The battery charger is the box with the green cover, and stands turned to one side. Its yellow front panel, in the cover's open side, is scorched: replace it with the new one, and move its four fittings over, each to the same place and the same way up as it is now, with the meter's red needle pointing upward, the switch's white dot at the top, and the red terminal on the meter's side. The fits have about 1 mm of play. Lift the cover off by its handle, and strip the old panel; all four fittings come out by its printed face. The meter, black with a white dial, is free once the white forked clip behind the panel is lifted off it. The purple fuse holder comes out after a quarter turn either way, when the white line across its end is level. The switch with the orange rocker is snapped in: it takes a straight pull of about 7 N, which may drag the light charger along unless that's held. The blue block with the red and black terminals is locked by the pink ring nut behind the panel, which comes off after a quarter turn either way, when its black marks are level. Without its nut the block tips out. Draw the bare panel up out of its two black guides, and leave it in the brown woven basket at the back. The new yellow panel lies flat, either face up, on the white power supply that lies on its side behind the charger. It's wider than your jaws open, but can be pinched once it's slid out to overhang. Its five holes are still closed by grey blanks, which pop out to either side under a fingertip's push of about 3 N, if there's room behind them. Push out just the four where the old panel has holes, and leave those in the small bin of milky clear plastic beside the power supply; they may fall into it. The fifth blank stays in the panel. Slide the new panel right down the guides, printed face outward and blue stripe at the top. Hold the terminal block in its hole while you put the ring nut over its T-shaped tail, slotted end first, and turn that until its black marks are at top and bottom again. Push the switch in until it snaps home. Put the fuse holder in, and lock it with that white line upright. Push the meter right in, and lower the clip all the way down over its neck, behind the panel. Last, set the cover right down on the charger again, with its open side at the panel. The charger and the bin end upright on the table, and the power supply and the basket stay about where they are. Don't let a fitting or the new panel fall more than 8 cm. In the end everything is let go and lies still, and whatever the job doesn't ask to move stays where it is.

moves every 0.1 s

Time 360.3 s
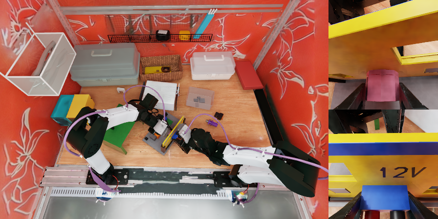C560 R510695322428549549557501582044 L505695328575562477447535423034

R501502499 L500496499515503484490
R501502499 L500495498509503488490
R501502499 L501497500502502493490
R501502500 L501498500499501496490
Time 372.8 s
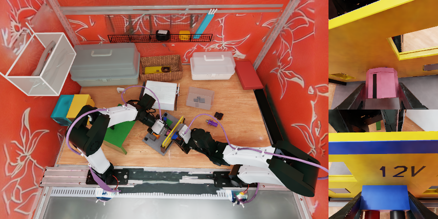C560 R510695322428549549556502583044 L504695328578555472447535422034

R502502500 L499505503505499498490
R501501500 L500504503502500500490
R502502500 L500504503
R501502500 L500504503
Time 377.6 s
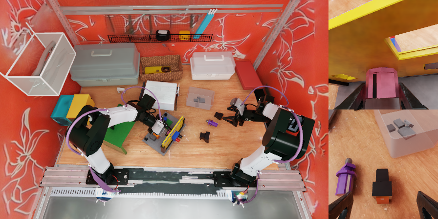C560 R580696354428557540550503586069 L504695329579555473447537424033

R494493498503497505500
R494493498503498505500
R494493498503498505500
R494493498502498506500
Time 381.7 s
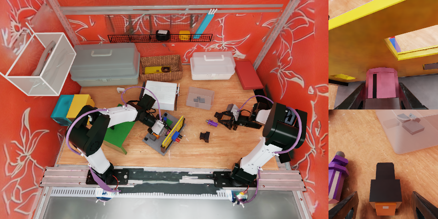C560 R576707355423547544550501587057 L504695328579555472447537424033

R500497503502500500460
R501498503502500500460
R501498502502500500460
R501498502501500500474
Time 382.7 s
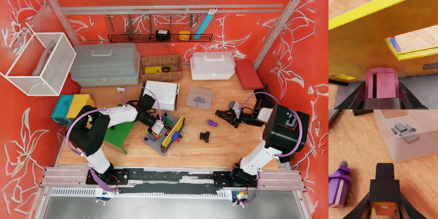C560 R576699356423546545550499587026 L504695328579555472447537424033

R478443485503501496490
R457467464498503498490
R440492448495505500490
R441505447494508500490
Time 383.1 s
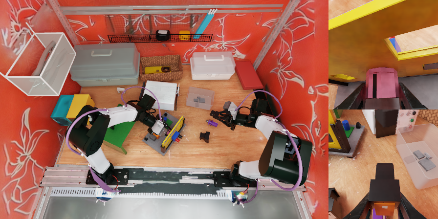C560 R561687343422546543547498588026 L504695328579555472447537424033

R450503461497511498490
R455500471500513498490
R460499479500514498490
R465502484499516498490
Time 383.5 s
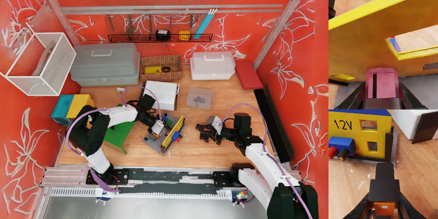C560 R542688326421547540544499590026 L504695328579555472447537424033

R473508490499518500490
R479514494501520502490
R491521507501520502490
R498521520502519501490
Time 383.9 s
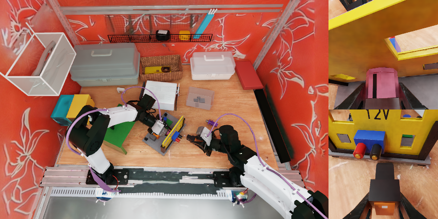C560 R532695317423551538547503588026 L504695328579555472447537424033

R498503535506518503490
R492489538510514504490
R487478536513510506490
R485473536515509507490
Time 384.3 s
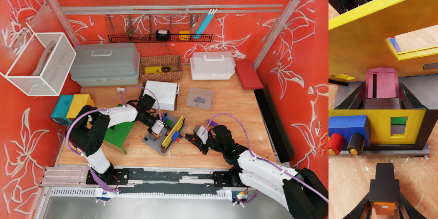C560 R531702321428556541553506585026 L504695328579555472447537424033

R489472532514508506490
R492470529514508506490
R496473523512507506490
R499480517510506505490
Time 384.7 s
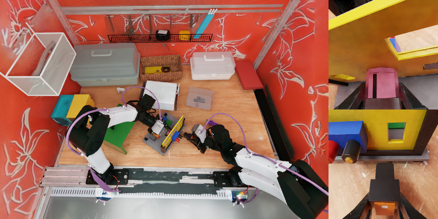C560 R529702322428554542554506584026 L504695328579555472447537424033

R499483516509505504490
R500483516509505504490
R499483515509505504490
R499484514508505504490
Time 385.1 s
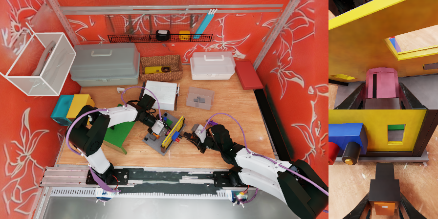C560 R529702322427554543554506584026 L504695328579555472447537424033

R499484514508505504490
R500484515508505504490
R499484514508505504490
R499484514508505504490
R499484514508505504490
R499484514508505504490
R499484514508505504490
R499484514508505504490
R500485514508505503490
R500488512507504502490
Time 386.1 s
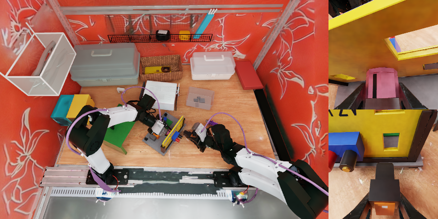C560 R529700324427551546556504583026 L504695328579555472447537424033

R501491508505503501490
R500493506504502501490
R500494505503502501490
R500494505503501501490
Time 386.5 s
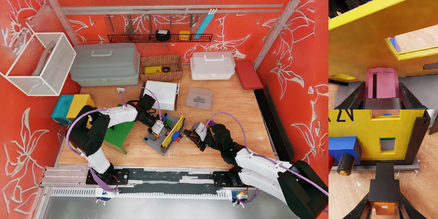C560 R529699325428550548557503582026 L504695328579555472447537424033

R500495504503501501490
R500495504503501501490
R499495503503501501490
R500495504503501501490
R500496504
R501496504
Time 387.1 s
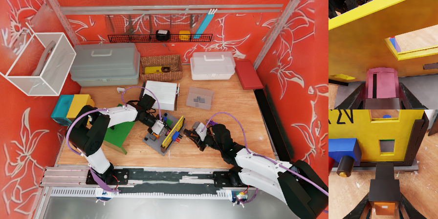C560 R529698325428550548557503582026 L504695328579555472447537424033

R500496503
R500497502
R500497502
R500497503
R501497503
R501497503
R501497503
R500497502
R500497502
R500497502
R501497503
R499495504
R497493505
R494493506
R492493509502501499490
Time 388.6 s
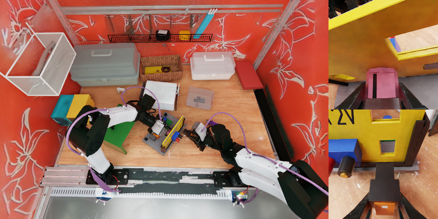C560 R528699325428550548556503582026 L504695328579555472447537424033

R491492511
R490489514503501500490
R489488515504501501490
R489488515504501501490
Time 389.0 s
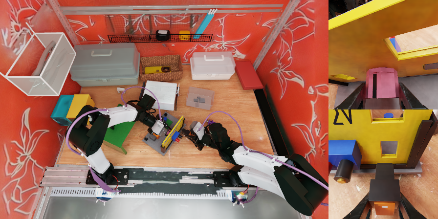C560 R526700326429552546556503583026 L504695328579555472447537424033

R491488513504501502490
R493486512505502502490
R495486511505502502490
R495488510504501502490
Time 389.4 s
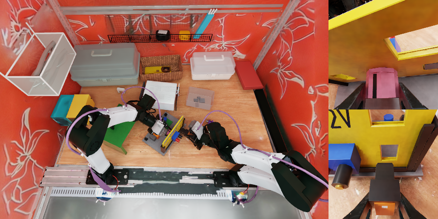C560 R526700327429552547556503583026 L504695328579555472447537424033

R495488510504501502490
R495488509504501502490
R495487509504501502490
R496487509504501502490
R496487509504501502490
R496488509504501502490
R496488509504501502490
R496488509504501502490
R496487509504501502490
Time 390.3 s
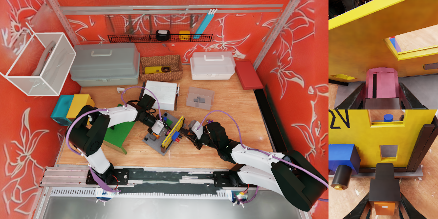C560 R525700327429552547556503583026 L504695328579555472447537424033

R496488508504501503490
R496489507504501503490
R496490507504501503490
R496491507504501504490
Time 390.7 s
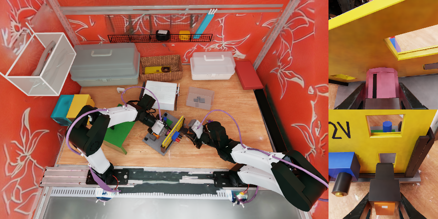C560 R525698328428550548557502582026 L504695328579555472447537424033

R497492507504501503490
R498494506503501502490
R499497503
R500500501500501500490
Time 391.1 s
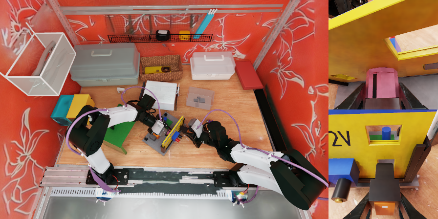C560 R524697329427548549557502582026 L504695328579555472447537424033

hold
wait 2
R501501501
hold
R500501502
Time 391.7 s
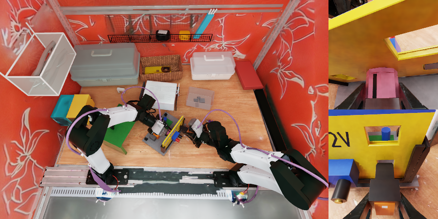C560 R524697329427548549557502582026 L504695328579555472447537424033

R499501502
R497500503
R495498504500499500490
R494496505
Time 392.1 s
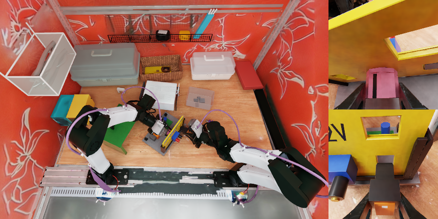C560 R524698329428550549558503582026 L504695328579555472447537424033

R493494507
R493494507501499500490
R492494507
R492493507
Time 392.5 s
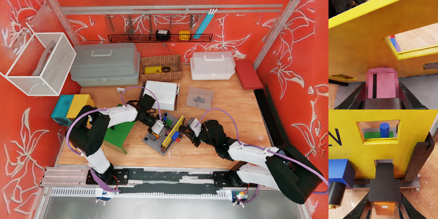C560 R523699330429551548557503582026 L504695329579555472447537424033

R492494506
R492493506
R493491506
R493490506503499501490
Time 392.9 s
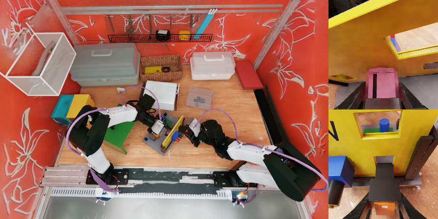C560 R523700331429552548558503582026 L504695329579555473447537423033

R493489506503499502490
R493489506503499502490
R493489506503499502490
R493489506503499502490
R493489506503499502490
R493489506503499502490
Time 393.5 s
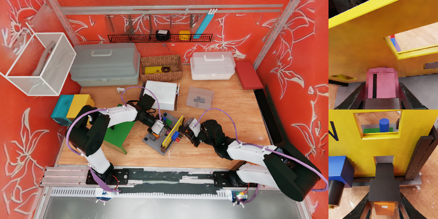C560 R523700331430553548558503582026 L504695329579555473447537423033

R493489506503499502490
R494489505503499502490
R494489505503499502490
R494489505503499503490
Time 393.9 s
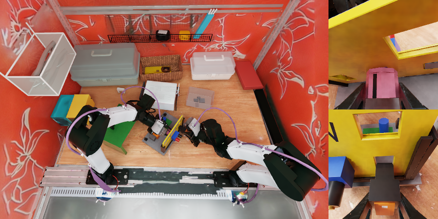C560 R523700331430553547558503582026 L504695329579555473448537423033

R495490504504499503490
R495490504504499503490
R495490504504499503490
R495490504504499503490
R495490504504499503490
R495489504504499503490
R495490504504499503490
R495490504504499503490
R500494498503499502490
R505499491503499502490
R507498488503499502490
R509498486504499503490
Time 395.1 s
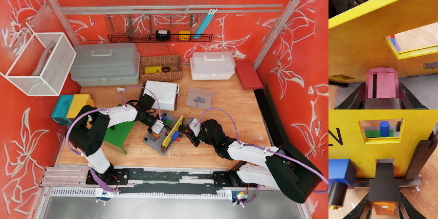C560 R523698330429551549557502582026 L504695329579555473447537424033

R509499486503499503490
R509503486502499501490
R507503489 L498500502
R506506491 L498500502
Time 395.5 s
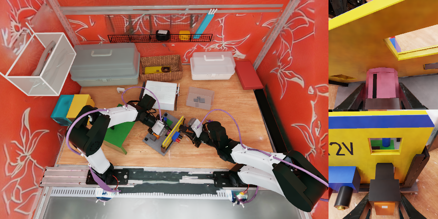C560 R523694329427546551557500582026 L504695328579555472447537424033

R506510492 L498500502
R504511494 L498500502
R504510494 L498500502
R504511494 L498500502
R504511494 L498500502
R504510494 L498500501
R505511494 L498500501
R505510494 L498500501
R505511494 L498500501
R504510494 L498500501
R504511494
R505510494
R505510494
R505510494
R505510494
R503508497498500499490
R500505500
R501507500
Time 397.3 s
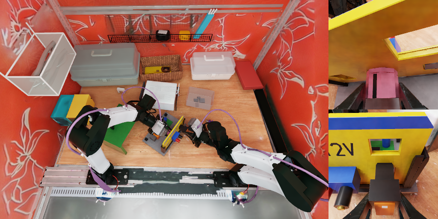C560 R523695329427546551557500582026 L504695328579555472447537424033

R501509500498501498490
R501506500
R501504499
R502503500
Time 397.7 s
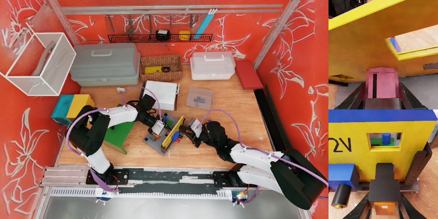C560 R523696329427547550557501582026 L504695328579555472447537424033

R502503500
R502503500
R502503500
R502503500
R502503500
R501503500
R501503500
R501503500
R501503500
R501502500
R501502499
R501502500
R501502500
R501502500
R501502500
R500501501
R500500501501500500490
R499500503
R498499503
R498500504
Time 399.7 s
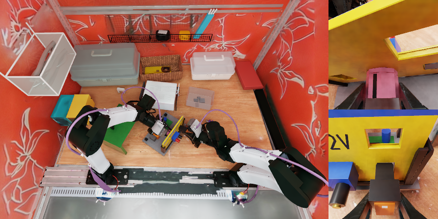C560 R523697330428548550557501582026 L504695328579555472447537424033

R497499504
R497499505502500501490
R497499505
R497500505
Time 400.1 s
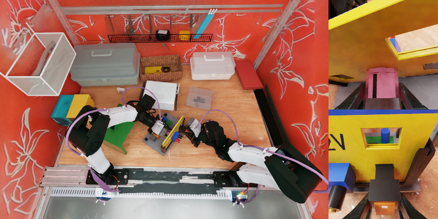C560 R522698331428547550557501582026 L504695328579555472447537424033

R497500504
R498499503
R499499502
hold
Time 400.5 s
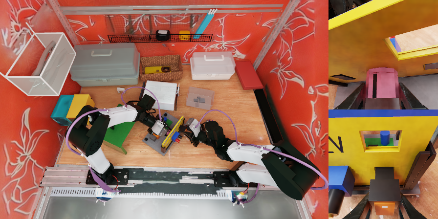C560 R522698331427546551557500582026 L504695328579555472447537424033

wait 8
R496496504501500502490
R492492506502500504490
R491491507502500504490
R491490507503500504490
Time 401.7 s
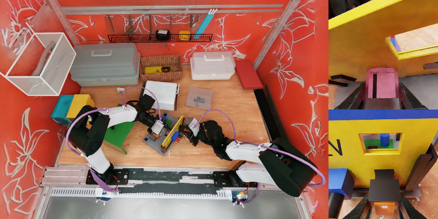C560 R521698332427546550557500582026 L504695328579555472448537423033

R490490508502500504490
R490490508502500504490
R489489509503500504490 L502500499
R489489508503500504490 L502500499
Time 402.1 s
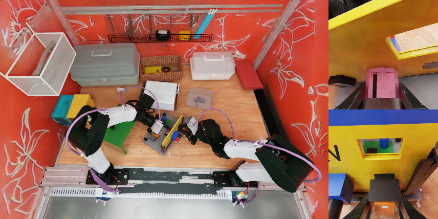C560 R519698334427546550557500582026 L503695329579555473448537423033

R490488508503500505490 L502500499
R491488507503500505490 L502500499
R493488506503500505490 L502500499
R493488506503500505490 L502501499
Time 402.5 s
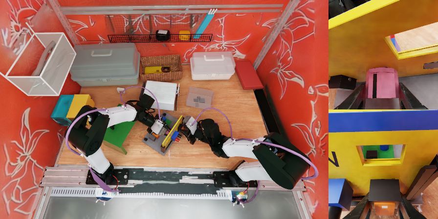C560 R518698334426545550556500583026 L503695329579555473448537423033

R493488506503500504490 L502501499
R494488506503500504490 L503501499
R494488505502500504490 L503500499
R494488505502500504490 L503500499
R494488505502500504490 L503500499
R494488505502500504490 L503500499
R494488505502500504490 L503501499
R494488505502500504490 L503500499
R494488505502500504490 L503500499
R494488505502500504490 L502500499
R494488505502500504490 L503500499
R494488505502500504490 L502500499
R494488505502500504490 L503500499
R497494502501500502519 L503500499
R500500500500500500519 L502501499
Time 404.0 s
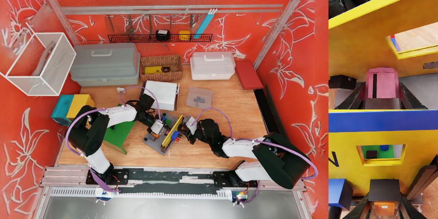C560 R518697335426545551556500583035 L503695329579555473448537423033

R500500500500500500518 L502501499
R501503498
R509499493
R516494488
R521490484
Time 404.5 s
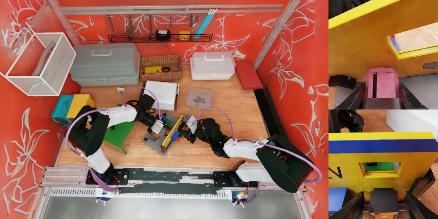C560 R518693335425541552557499582044 L504695329579555473448537423033

R525493480498500498500
R532501483494499494500
R535508485490496490500
R545515491488493490500
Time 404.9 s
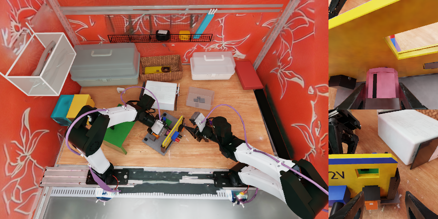C560 R527684335427539557560496580044 L504695329579555473448537423033

R549514495489489491500
R552514495490486495500
R550512490491483498500
R549512489491479499500
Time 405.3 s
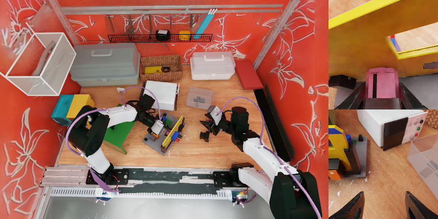C560 R548685342431547555561495579044 L504695328579555473448537423033

R549512490491477499500
R549513491492477502500
R547514487494477505500
R524523478496481508500
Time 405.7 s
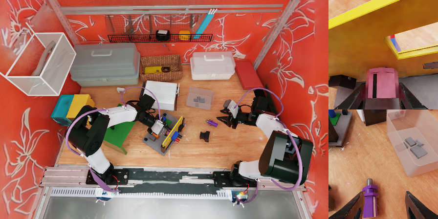C560 R570690349429555544551497586044 L504695328579555473448537423033

R503527473498484510500
R485517472499488510500
R482506476498492511500
R483500478496496511500
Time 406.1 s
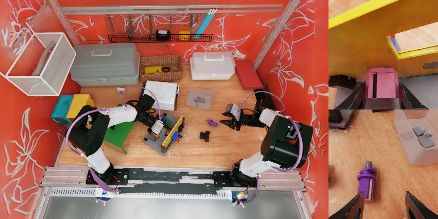C560 R573696347426555538542493591044 L504695328579555472448537423033

R483499479495497511500
R484500479494498511500
R484500479493499511500
R484500479493499512500
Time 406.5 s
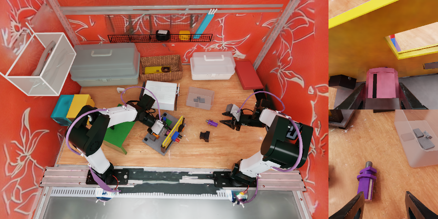C560 R573695347425555538541492591044 L504695328579555472448537423033

R484500479493499512500
R484499479493499512500
R484500479493499512500
R484500479493499512500
R484500479492499511500
R484500480492499511500
R485499480492499511500
R485500480493499511500
R485499480493499511500
R485499480493499511500
R485499480493499511500
R485499480493499511500
R485499480493499511500
R485499480493499511500
R485499480493499511500
R500500500500500500500
R500500500500500500500
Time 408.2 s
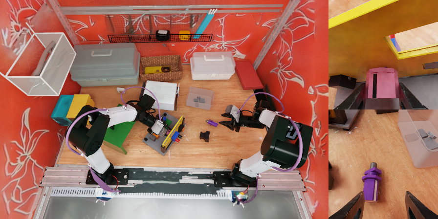C560 R572696346424554537541494591044 L504695328579555472448537423033

R502499503
hold
hold
R500500500
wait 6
R493504493497502503509
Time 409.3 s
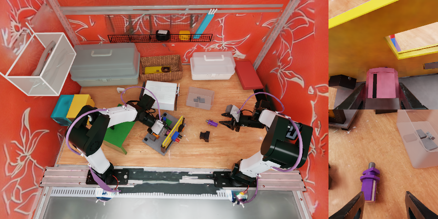C560 R572696346425554538541493591046 L504695328579555472448537423033

R486508487495503505509
R483516485493504506506
R482520485492504506500
R489520494495504504500
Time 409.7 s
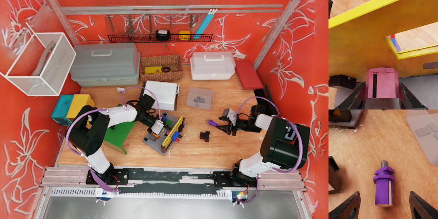C560 R568701342423553536543500590053 L504695328579555472448537423033

R494521499497503501500
R496522502498503501500
R495523501
R496517500
